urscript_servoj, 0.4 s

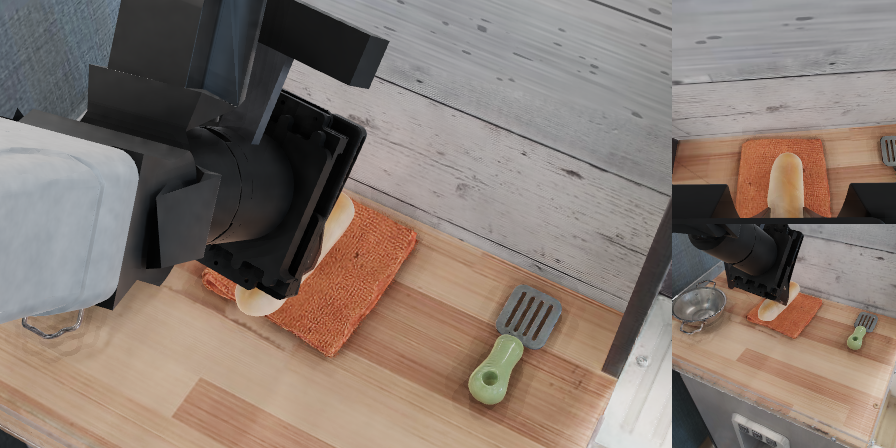R joints 11 85 40 -2 11 11, 346 43 53, 70 -5 -71, -7 -100 0, 25. Camera 26 -172 600, 52 29 -81, 49 -87 0
servoj([0.1890, 1.4811, 0.6985, -0.0297, 0.1836, 0.1881])
rq_move(168)

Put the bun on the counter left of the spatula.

servoj([-0.0404, 1.4916, 0.7201, -0.0228, 0.0126, 0.0033])
rq_move(185)
